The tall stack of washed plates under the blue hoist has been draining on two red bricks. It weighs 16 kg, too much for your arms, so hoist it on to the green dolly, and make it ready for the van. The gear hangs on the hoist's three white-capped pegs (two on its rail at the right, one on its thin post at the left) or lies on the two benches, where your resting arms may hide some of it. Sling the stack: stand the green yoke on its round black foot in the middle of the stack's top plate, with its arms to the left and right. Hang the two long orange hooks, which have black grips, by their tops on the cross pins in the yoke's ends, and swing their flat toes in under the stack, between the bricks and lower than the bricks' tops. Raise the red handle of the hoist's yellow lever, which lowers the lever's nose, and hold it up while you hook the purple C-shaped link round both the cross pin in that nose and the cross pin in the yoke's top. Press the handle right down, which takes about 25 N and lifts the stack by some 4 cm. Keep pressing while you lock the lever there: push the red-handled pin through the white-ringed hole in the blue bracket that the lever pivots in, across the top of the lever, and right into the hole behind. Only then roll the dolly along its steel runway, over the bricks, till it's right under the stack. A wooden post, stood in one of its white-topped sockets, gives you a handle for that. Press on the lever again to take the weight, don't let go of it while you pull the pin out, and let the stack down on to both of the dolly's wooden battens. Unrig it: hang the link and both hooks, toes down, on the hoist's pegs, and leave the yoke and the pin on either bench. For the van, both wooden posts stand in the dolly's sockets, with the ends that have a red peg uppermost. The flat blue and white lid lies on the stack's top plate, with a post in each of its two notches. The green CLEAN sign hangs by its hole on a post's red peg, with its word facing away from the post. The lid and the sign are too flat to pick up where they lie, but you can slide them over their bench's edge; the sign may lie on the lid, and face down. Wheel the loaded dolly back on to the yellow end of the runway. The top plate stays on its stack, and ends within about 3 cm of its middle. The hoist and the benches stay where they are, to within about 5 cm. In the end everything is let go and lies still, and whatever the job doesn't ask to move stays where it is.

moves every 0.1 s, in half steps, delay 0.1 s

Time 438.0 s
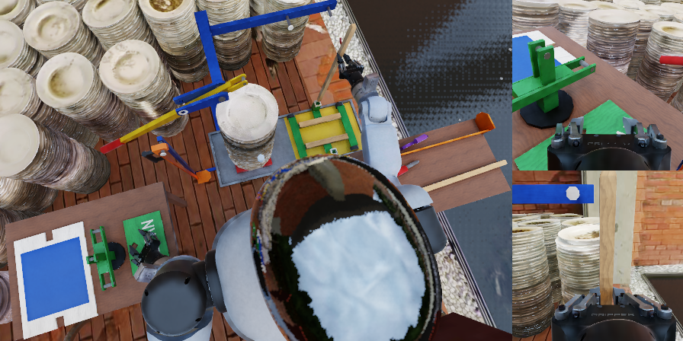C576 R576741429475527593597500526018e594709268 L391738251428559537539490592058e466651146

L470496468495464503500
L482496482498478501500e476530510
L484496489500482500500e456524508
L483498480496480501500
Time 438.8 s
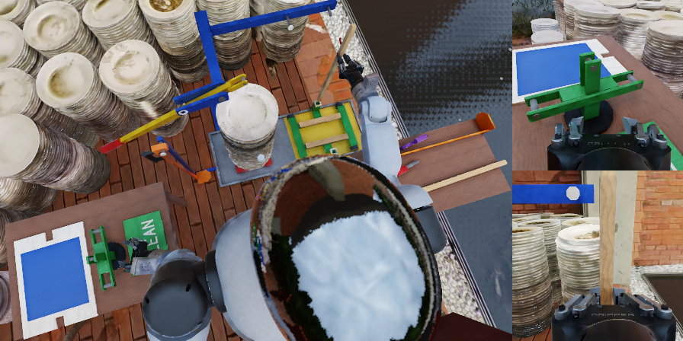C576 R576741429475527593597500526018e594709268 L383737241419558509509497600058e460663150

L492504491498490499500
L491502487498490501500
L490502491499490502500
L493502489499490502500
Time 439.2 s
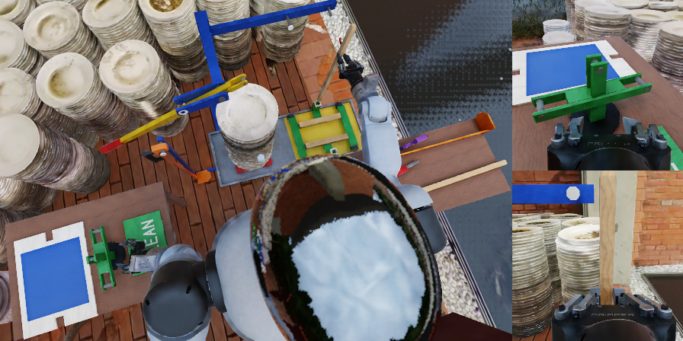C576 R576741429475527593597500526018e594709268 L381737239419558503503498600058e458667152

L492502491498490499500e497518510
L494502492498492499500e497516510
L494500498
hold
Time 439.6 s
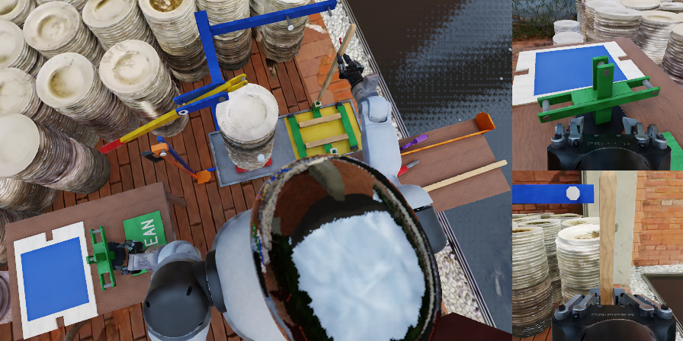C576 R576741429475527593597500526018e594709268 L380737238419558499498499600058e458670153

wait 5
R500500494
R499500489
R499500489
R500502494
R502506494
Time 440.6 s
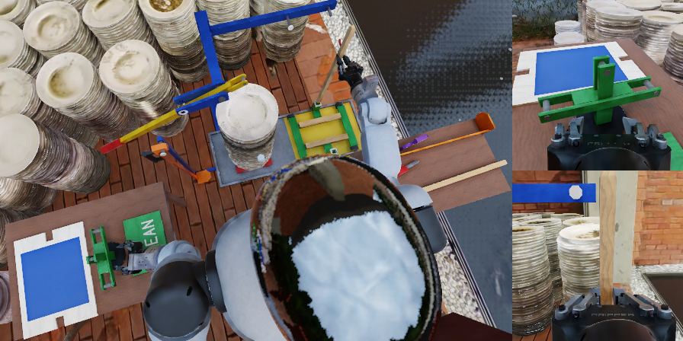C576 R575741428475527593596500526018e594709267 L380737238419558498498499600058e459670154

R502508494
R503512497
R502514499
R501514498
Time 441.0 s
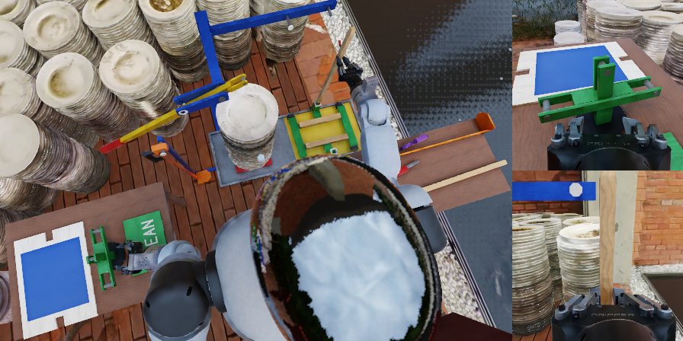C576 R576743427475527593597500526018e593709267 L380737238419558498498499600058e459670154

R498510499
R498508499
R500510500
R500514500
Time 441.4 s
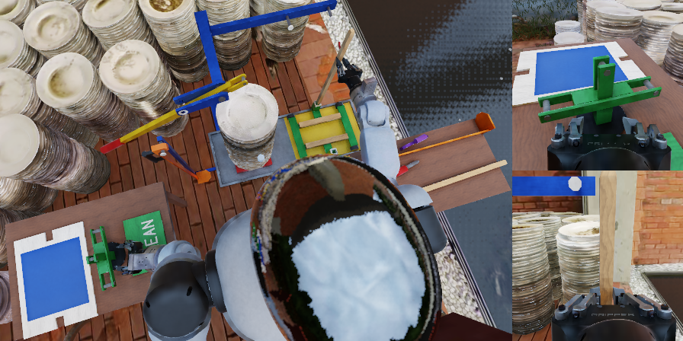C576 R576744427475527593597500526018e593709267 L380737238419558498498499600058e459670154

R500512500
R500510500
R500510500498502499490
R500514500
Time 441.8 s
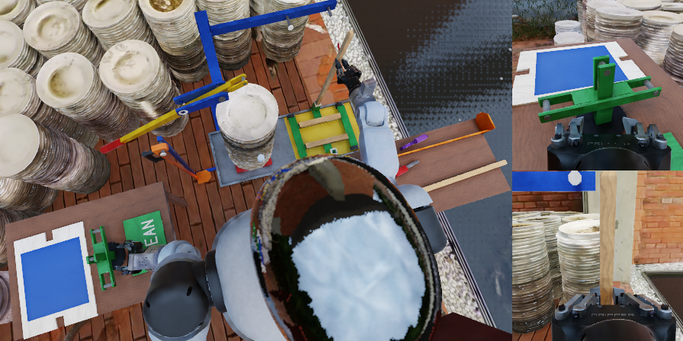C576 R576746427475527593597500526018e593709267 L380737238419558498498499600058e459670154

R500510500
R502512501
R499512502
R499514502
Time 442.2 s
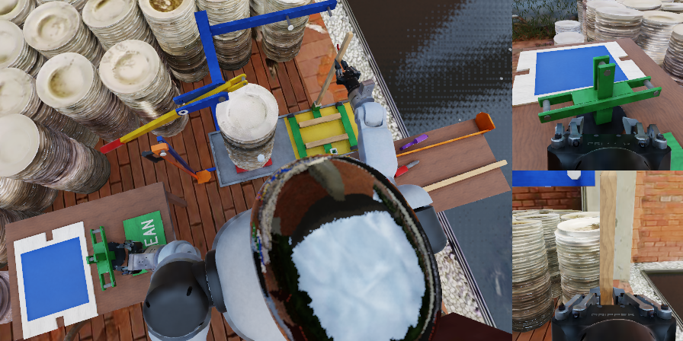C576 R576749428476527593597500525018e592709268 L380737238419558498497499600058e459670154

R499510502
R500510500
R500512500
R500514500
